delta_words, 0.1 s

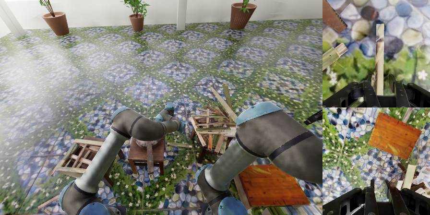R 743 619 465, -7 99 16, -93 -1 -37, 25. L 21 1131 763, -9 99 -8, -66 0 75, 41. Camera 1150, -2 73 69, 100 3 0

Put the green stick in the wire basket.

R right 0 tipaway 0 open 1 L right 2 down 3 near 3 tipaway 0 close 1
